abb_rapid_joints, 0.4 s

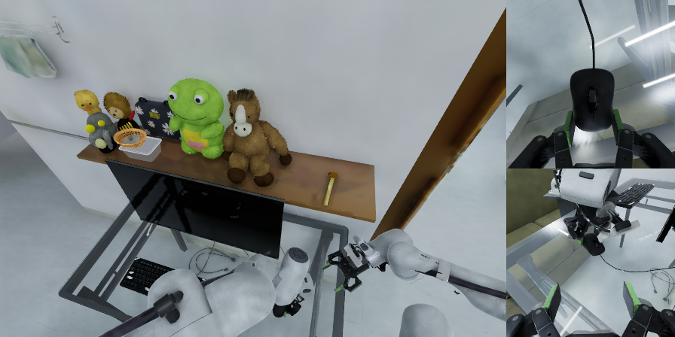R joints 76 -79 -113 -151 -32 126 -97, 305 -247 99, -27 87 -41, 96 29 0, 87. L joints -85 29 25 -125 -23 135 1, 236 -48 21, -17 16 -97, -69 -72 1, 53. Camera -76 39 1141, 70 -2 -71, -6 -100 -3
T_ROB_R: MoveAbsJ [76.5,-79.4,-113.4,-151.4,-32.5,126.3,-96.9], vmax, fine, tool0;
T_ROB_R: g_MoveTo 87.2;
T_ROB_L: MoveAbsJ [-85.2,28.7,24.5,-124.6,-23.3,134.8,1.4], vmax, fine, tool0;
T_ROB_L: g_MoveTo 53.1;

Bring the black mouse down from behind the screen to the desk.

T_ROB_R: MoveAbsJ [76.3,-79.1,-113.5,-151.5,-32.4,126.4,-97.1], vmax, fine, tool0;
T_ROB_R: g_MoveTo 87.6;
T_ROB_L: MoveAbsJ [-85.4,30.6,24.3,-122.6,-23.2,135.0,1.0], vmax, fine, tool0;
T_ROB_L: g_MoveTo 12.9;
